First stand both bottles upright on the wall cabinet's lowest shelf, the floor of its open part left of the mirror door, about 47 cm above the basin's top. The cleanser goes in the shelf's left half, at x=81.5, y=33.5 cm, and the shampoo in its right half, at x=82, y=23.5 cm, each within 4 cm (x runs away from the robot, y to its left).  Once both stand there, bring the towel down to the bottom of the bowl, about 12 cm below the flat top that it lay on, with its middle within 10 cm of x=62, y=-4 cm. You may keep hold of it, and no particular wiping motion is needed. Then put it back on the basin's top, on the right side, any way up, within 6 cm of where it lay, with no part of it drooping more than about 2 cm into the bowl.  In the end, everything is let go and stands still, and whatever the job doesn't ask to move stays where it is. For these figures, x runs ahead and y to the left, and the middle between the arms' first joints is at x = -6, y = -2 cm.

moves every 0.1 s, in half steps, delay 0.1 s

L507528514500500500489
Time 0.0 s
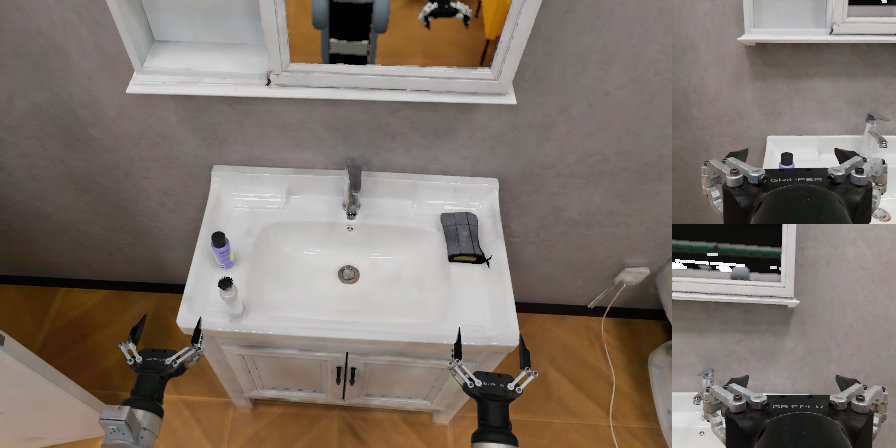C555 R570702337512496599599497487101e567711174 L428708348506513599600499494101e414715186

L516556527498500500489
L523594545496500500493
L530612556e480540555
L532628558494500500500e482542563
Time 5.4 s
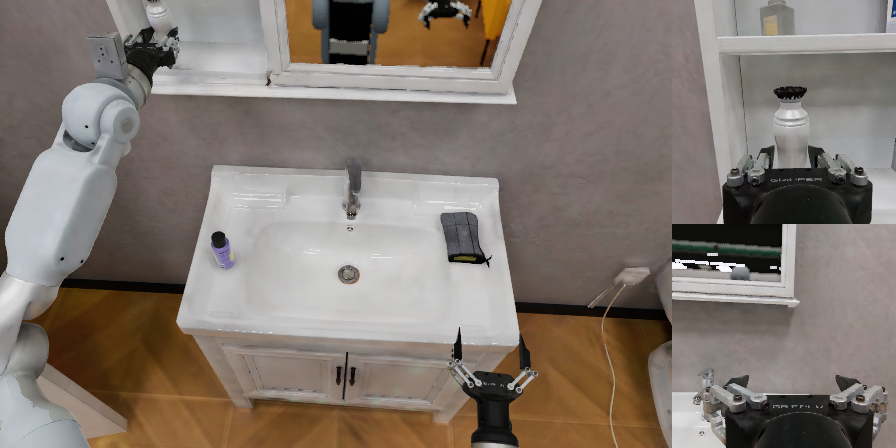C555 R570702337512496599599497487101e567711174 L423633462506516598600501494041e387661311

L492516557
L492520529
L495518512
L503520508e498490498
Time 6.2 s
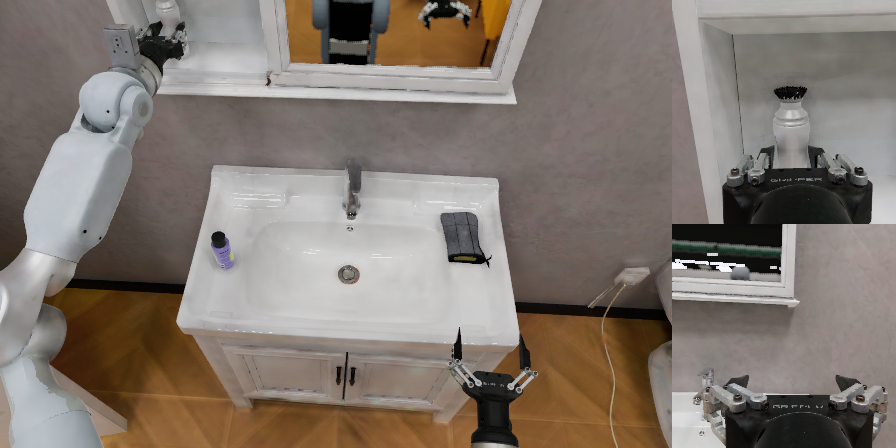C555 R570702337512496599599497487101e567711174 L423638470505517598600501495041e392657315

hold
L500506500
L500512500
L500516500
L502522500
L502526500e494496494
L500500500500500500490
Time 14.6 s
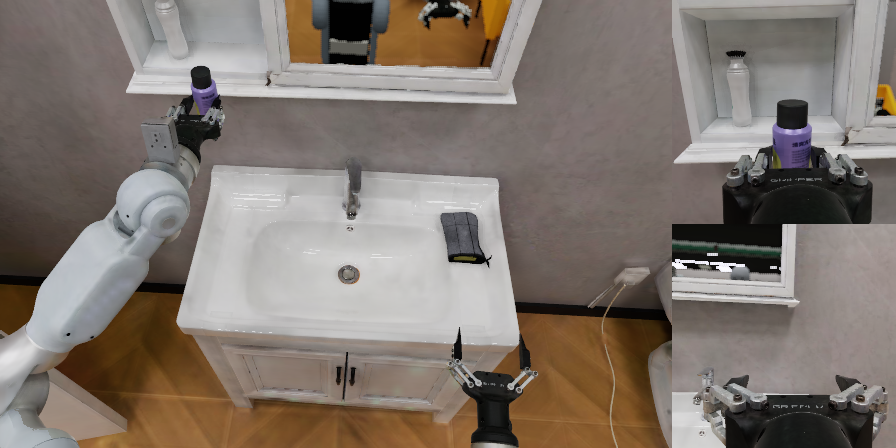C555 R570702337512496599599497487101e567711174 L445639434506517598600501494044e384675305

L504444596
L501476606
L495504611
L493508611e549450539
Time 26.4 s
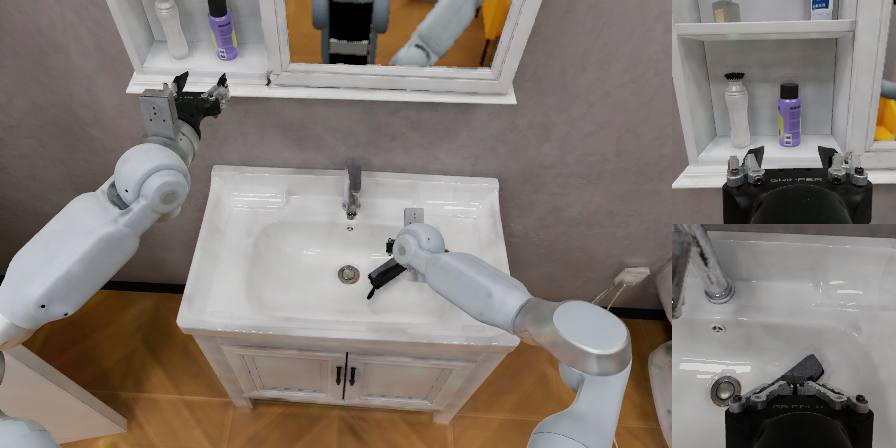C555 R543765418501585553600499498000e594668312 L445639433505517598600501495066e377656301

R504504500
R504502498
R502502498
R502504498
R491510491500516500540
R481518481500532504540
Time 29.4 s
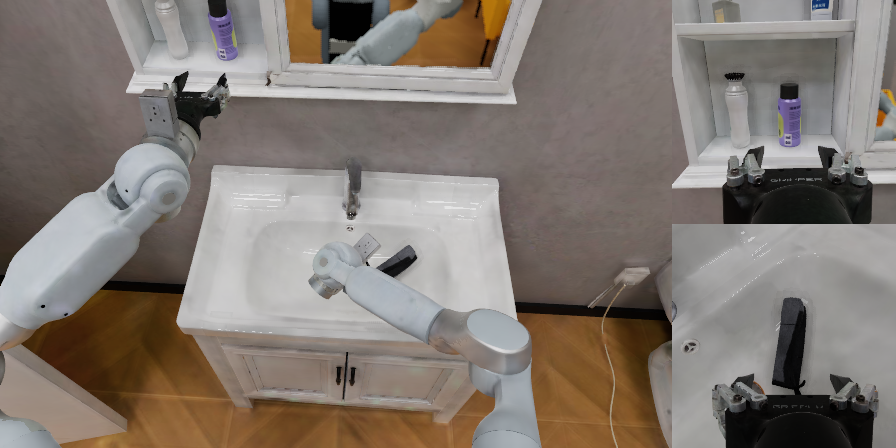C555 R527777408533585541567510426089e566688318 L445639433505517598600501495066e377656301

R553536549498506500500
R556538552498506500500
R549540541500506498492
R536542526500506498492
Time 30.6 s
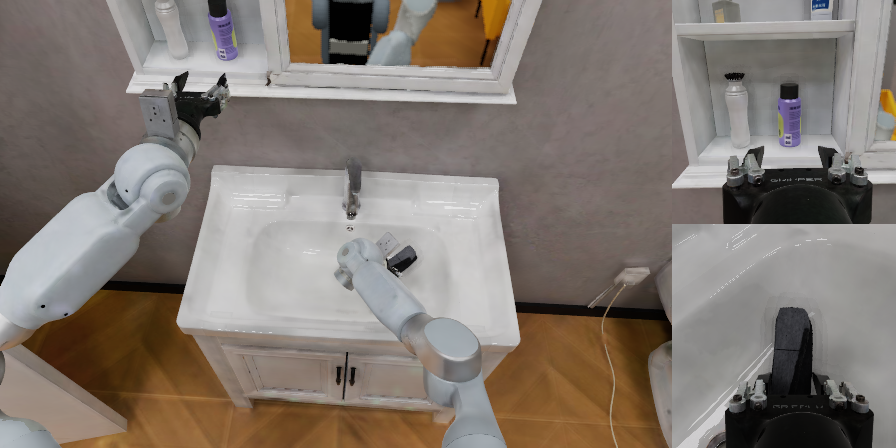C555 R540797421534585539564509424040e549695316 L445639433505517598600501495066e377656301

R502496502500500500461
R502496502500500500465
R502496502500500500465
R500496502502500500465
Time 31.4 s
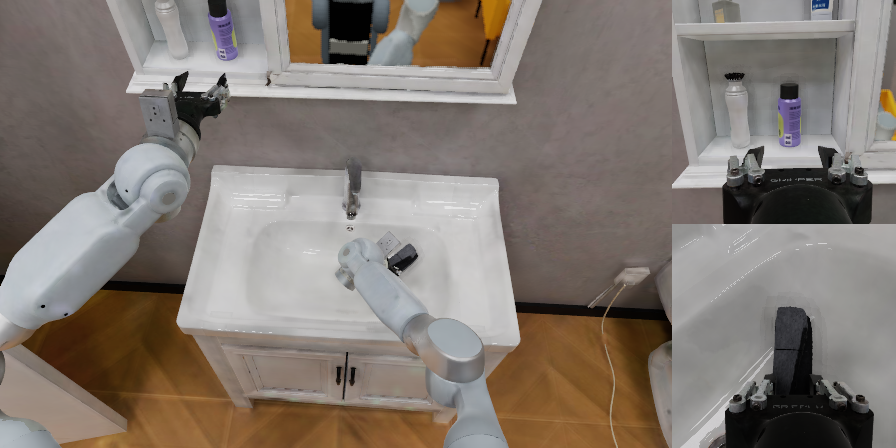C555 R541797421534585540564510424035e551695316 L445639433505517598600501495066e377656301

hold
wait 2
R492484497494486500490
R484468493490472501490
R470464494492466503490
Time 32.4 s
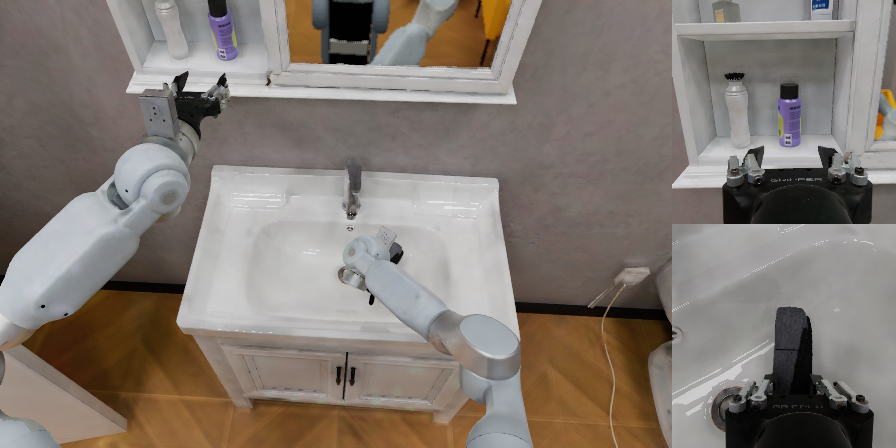C555 R531792416519590539586504449035e564691316 L445639433505517598600501495066e377656301

R455500487492464503490
R459504487492466503490e508502497
R463508486490468501490e498502500
R467518490494482502490
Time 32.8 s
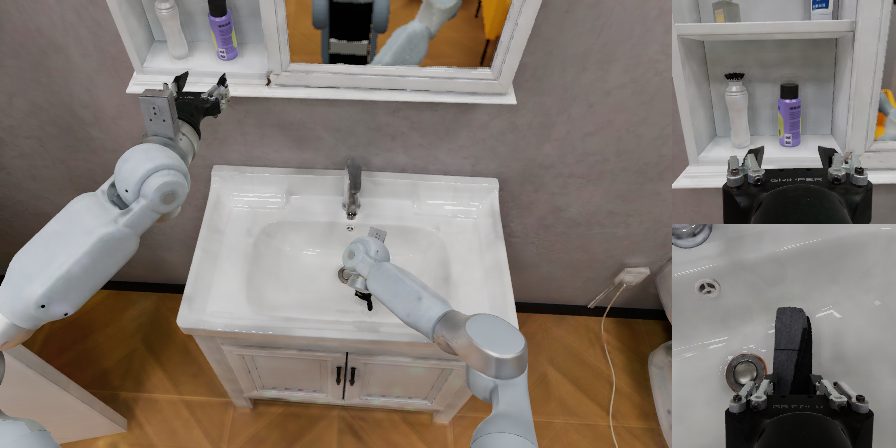C555 R523794412508593536596503472035e565691316 L445639433505517598600501495066e377656301

R480524495
R488530495
R490532495
R496518498
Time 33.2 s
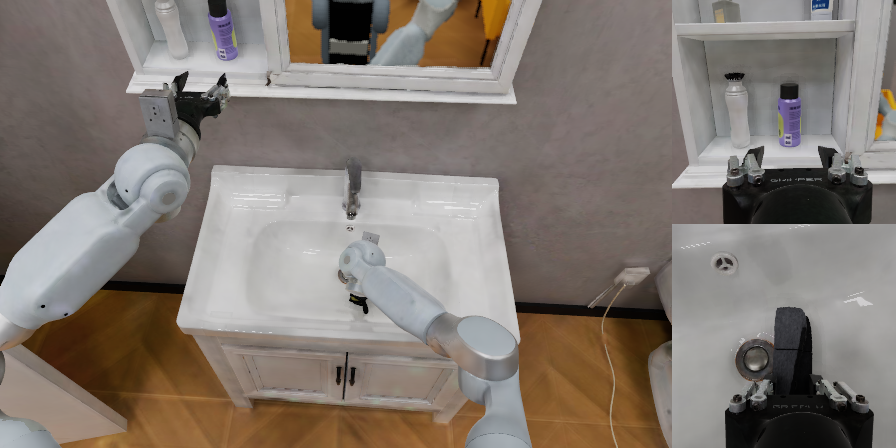C555 R520798412507593536597503474035e563693316 L445639433505517598600501495066e377656301

R498508498
R498504498
R496504498
R496502498
R496502496
R496502496
R496502498
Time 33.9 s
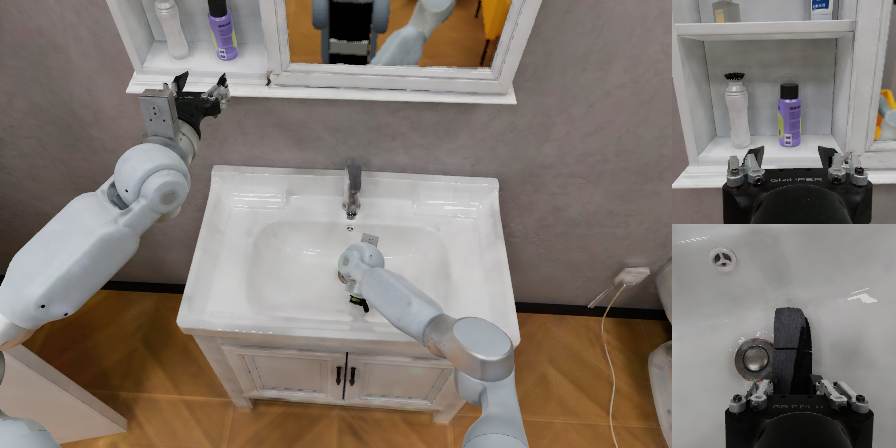C555 R520799412507593536596503474035e562693316 L445639433505517598600501495066e377656301

hold
hold
R498502498
R498502498
R498502498
R498502498
R498502498
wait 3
R498508498
R498514498
R500510498
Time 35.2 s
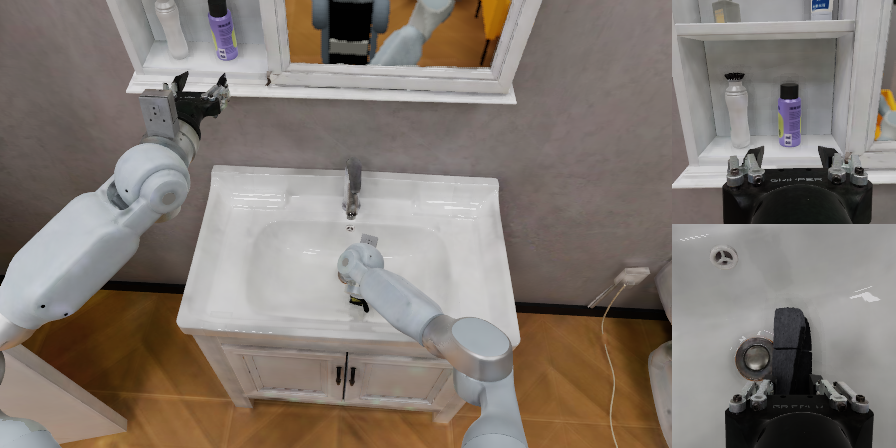C555 R520800412507593536597503474035e561694316 L445639433505517598600501495066e377656301

R502510500
R502514500
R504512498
R506514498
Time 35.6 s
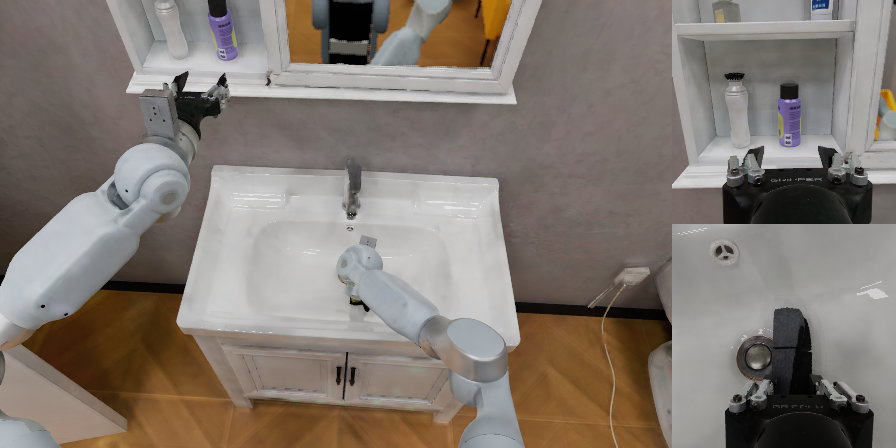C555 R519801412506593536597503474035e559694316 L445639433505517598600501495066e377656301

R506518498
R500500500
R500500500500500500490
R500500500
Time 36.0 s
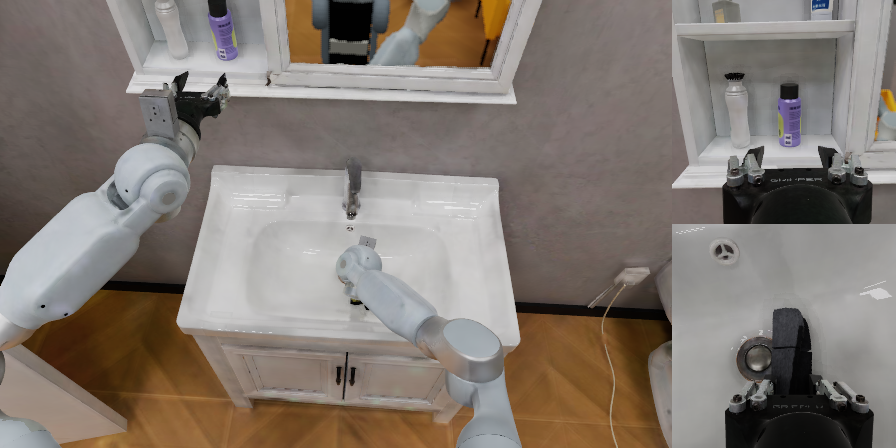C555 R519802413507593536597503474035e558694316 L445639433505517598600501495066e377656301

hold
hold
hold
R508474501500498500490
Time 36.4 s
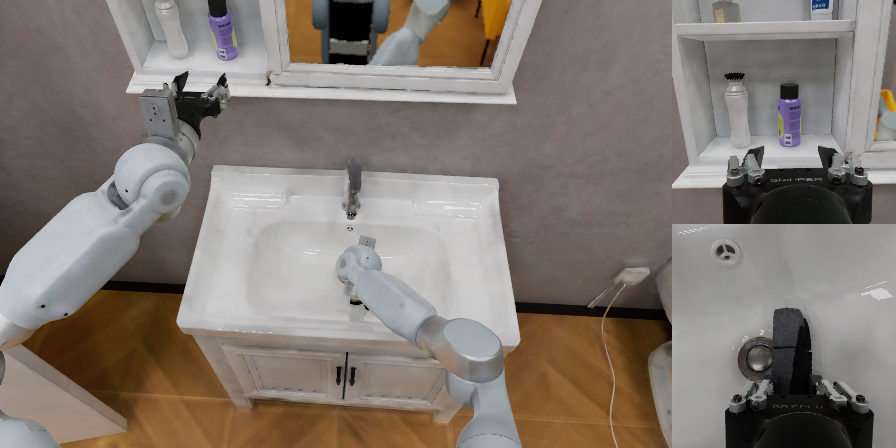C555 R519802413506593536597503474035e560693316 L445639433505517598600501495066e377656301

R514446501500496500490
R520408507502494498490
R519384511502492500490
R521374515502490500490
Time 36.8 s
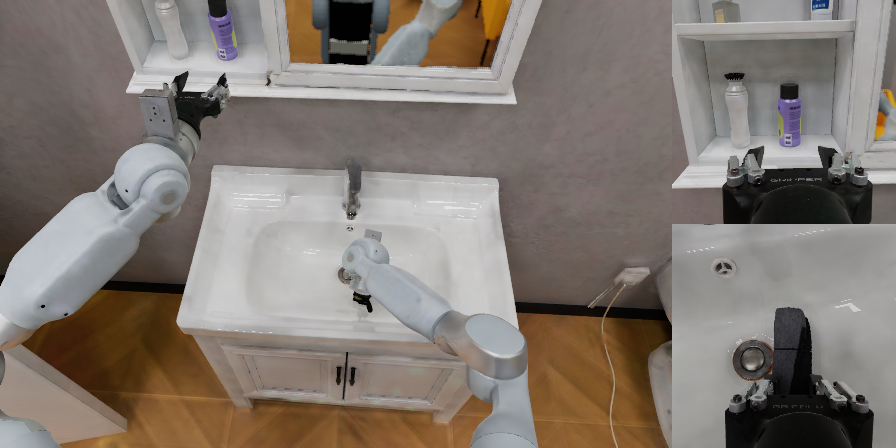C555 R524786412506593535598502479035e571687316 L445639433505517598600501495066e377656301

R529378516504490500490
R549392521504490500490
R570404523504492500490
R592428530504492500490
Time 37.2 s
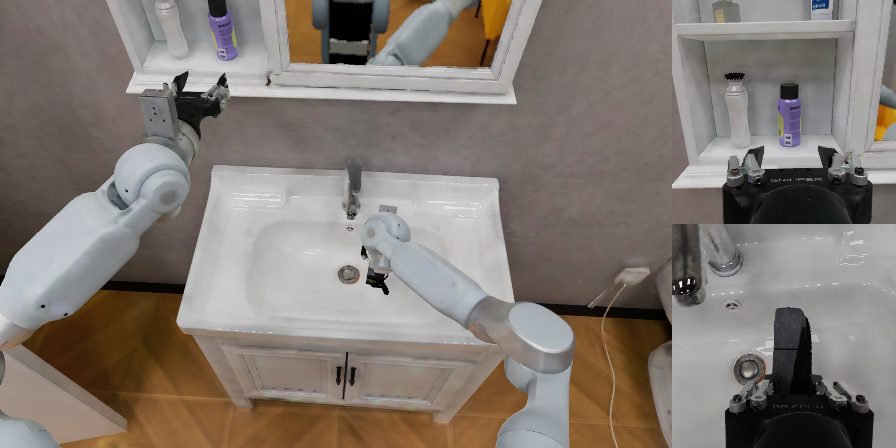C555 R534769414505593536599501485035e582678316 L445639433505517598600501495066e377656301

R603446535502492500490
R615466537502494498490
R623476538504494496490
R627480536502494496490
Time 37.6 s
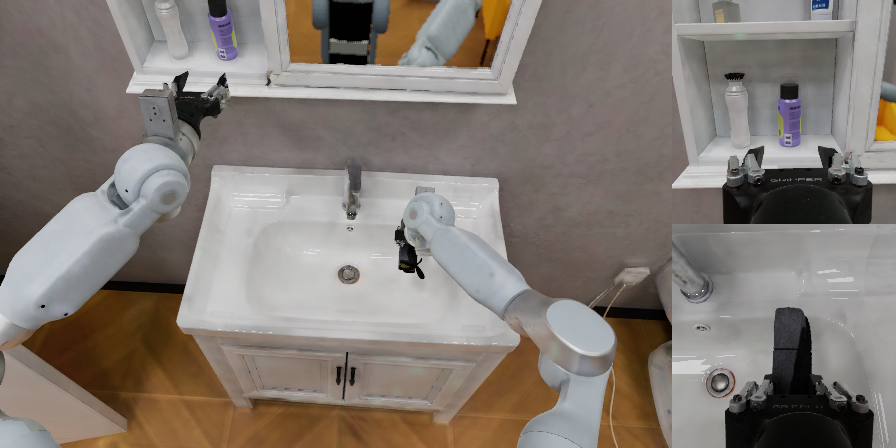C555 R553763419501593537600502492035e590668314 L445639433505517598600501495066e377656301

R633476539502494494490e489396517
R639474543503494492490
R635476541503494492490
R615496535503498492490
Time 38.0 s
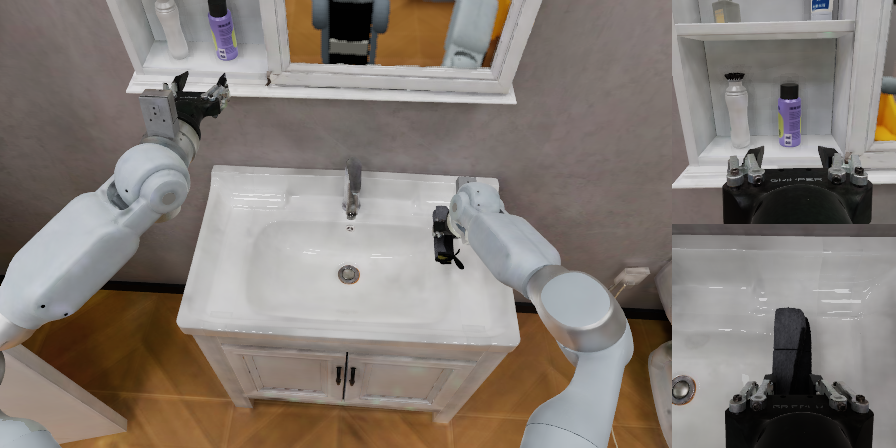C555 R576761425498593537600502498035e587655317 L445639433505517598600501495066e377656301

R592510532503500492490
R549532521
R533542514
R513534511
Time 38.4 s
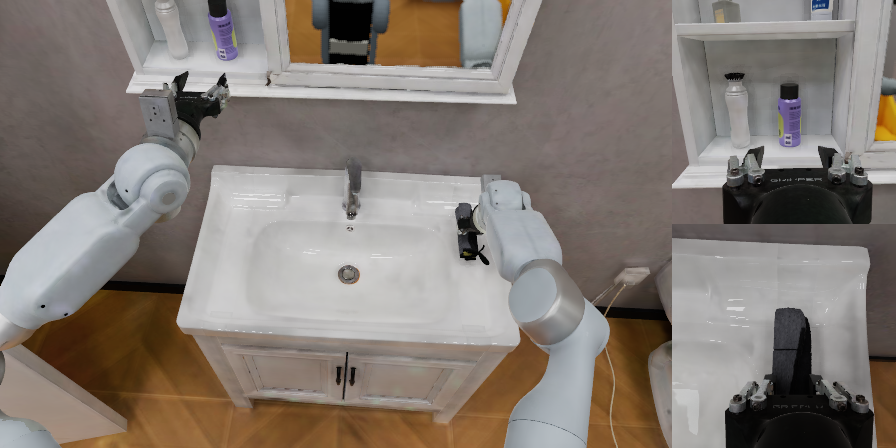C555 R588768429501593537600500499035e579659320 L445639433505517598600501495066e377656301

R509526507
R505508508
R502498506
R502494504
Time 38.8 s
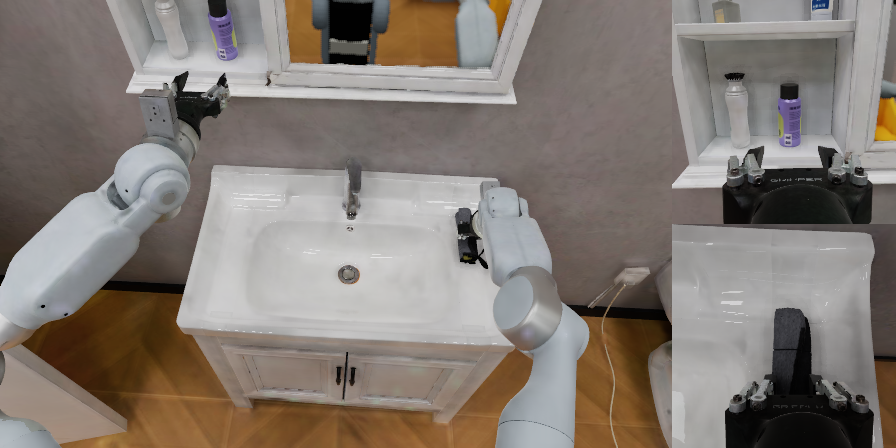C555 R589771430502593538600499498035e577664321 L445639433505517598600501495066e377656301

R500494504
R500494504
R500494504
R500494504
R500494504
R500494504
R500494504
R500494504
R500496504
R500496504
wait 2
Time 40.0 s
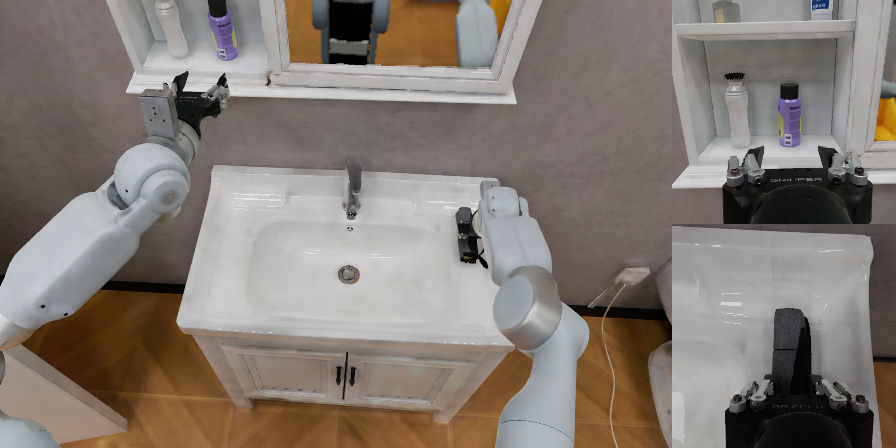C555 R589770430502593538600499498035e577664321 L445639433505517598600501495066e377656301

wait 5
R500504500
R500508500
R502508498500500500540
R502506496500500500540
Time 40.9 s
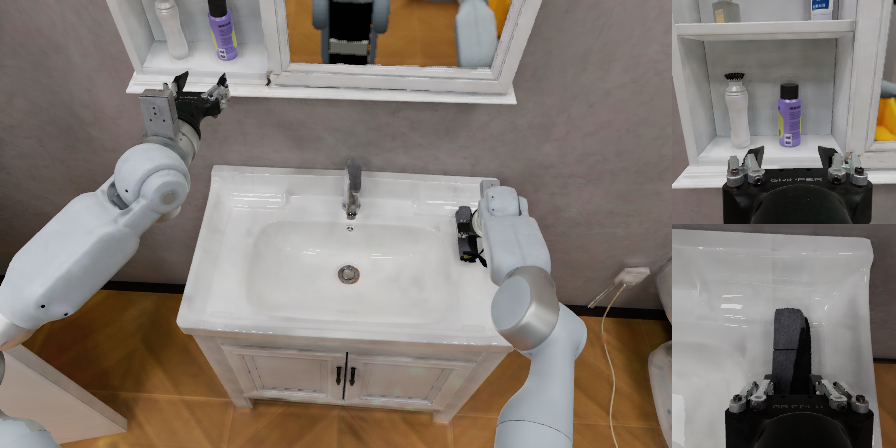C555 R588771430501592538600499498048e576664321 L445639433505517598600501495066e377656301

R500502498500500500540
R504500498500500500540
R506498500500500500529
R506498500500500500517
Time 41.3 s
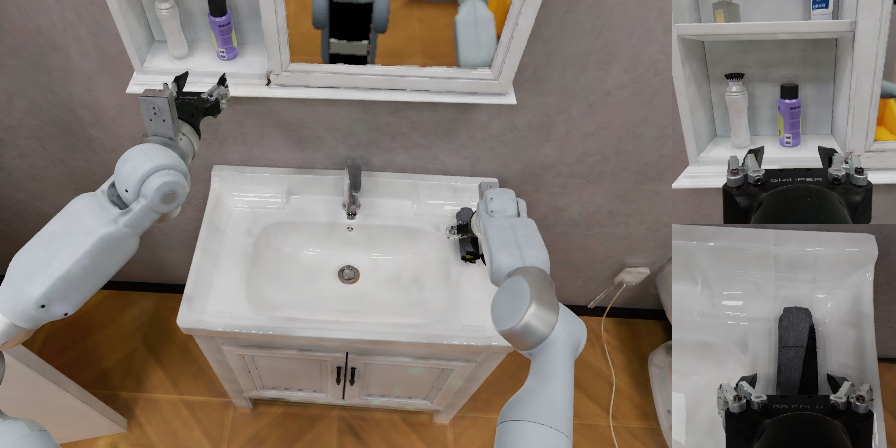C555 R588771430501592538600499499095e577663321 L445639433505517598600501495066e377656301

R506470494500500500506
R505444486
R502416476504500500500
R496412464506500502500
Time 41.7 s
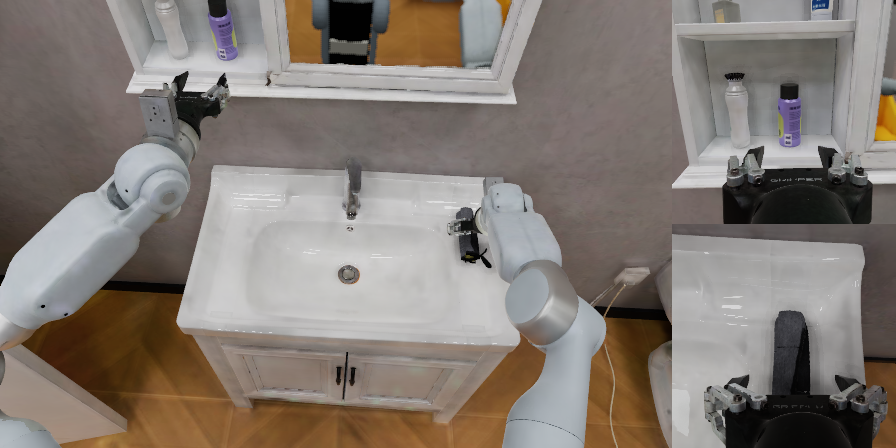C555 R590761428503592540600498498100e583651317 L445639433505517598600501495066e377656301

R488414435512498503500e570362443
R487414417520498503500e581366419
R488436417514498501500
R484458433508498501500
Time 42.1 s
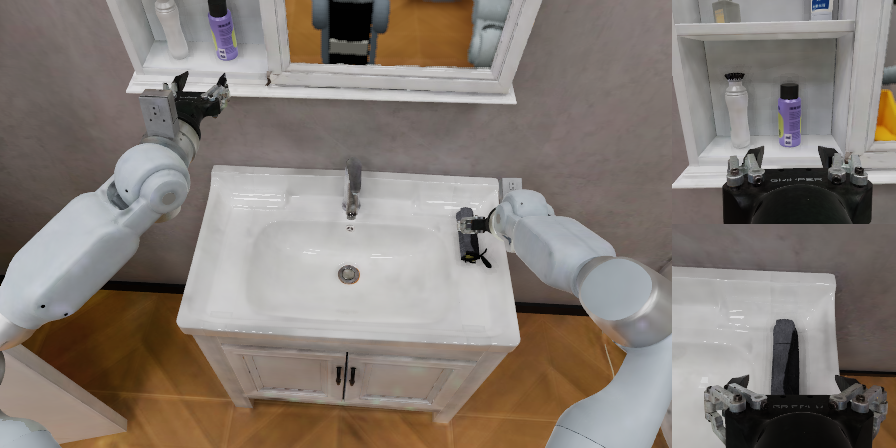C555 R590744416502586551600499498100e596629307 L445639433505517598600501495066e377656301

R486480467
R495496486
R500502496
hold
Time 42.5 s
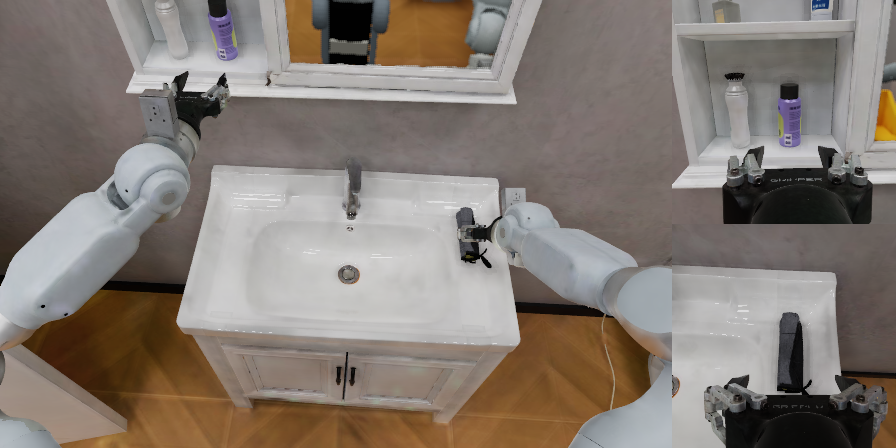C555 R588741412501585552600499499100e600624302 L445639433505517598600501495066e377656301

hold
hold
hold
hold
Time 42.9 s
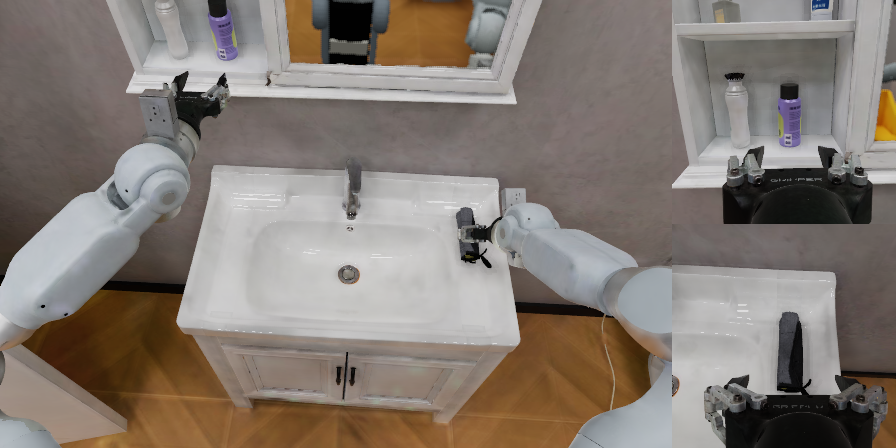C555 R588741412502585552600499498100e600624302 L445639433505517598600501495066e377656301

hold
hold
hold
hold
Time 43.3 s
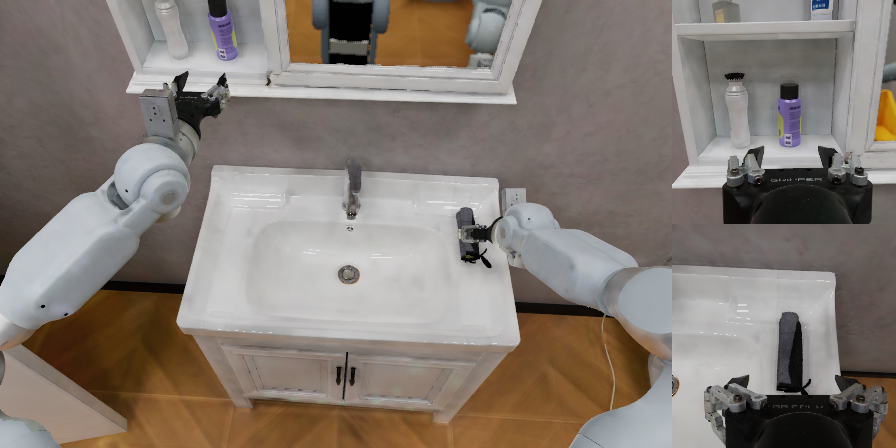C555 R588741412502585552600499498100e600624302 L445639433505517598600501495066e377656301

hold
hold
hold
hold
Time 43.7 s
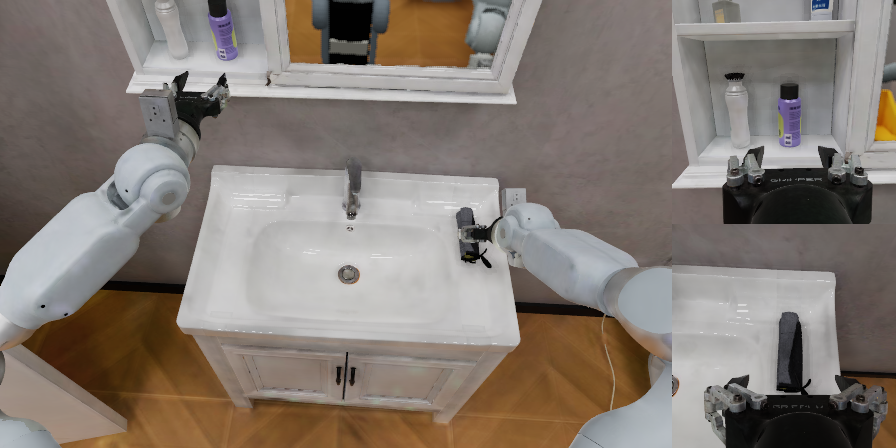C555 R588741412502585552600499498100e600624302 L445639433505517598600501495066e377656301

done
